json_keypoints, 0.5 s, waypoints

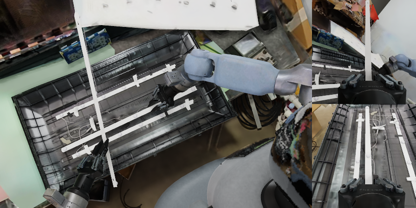R 443 54 32, 3 60 -80, 100 -5 0, 18. L 363 254 225, 63 -74 -23, -49 -61 62, 18. Camera 68 232 1350, 28 -15 -95, -47 -88 0
{"right": {"points": [439.8, -18.2, 128.1, 424.0, 54.6, 32.1, 462.4, 52.9, 32.1]}, "left": {"points": [287.3, 342.6, 252.9, 353.9, 242.2, 237.1, 372.3, 265.2, 213.5]}}

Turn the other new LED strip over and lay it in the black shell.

{"right": {"points": [436.3, -18.2, 115.7, 429.5, 54.1, 19.6, 449.5, 53.2, 19.6]}, "left": {"points": [287.3, 342.5, 252.8, 358.2, 247.5, 231.5, 367.9, 259.7, 219.0]}}
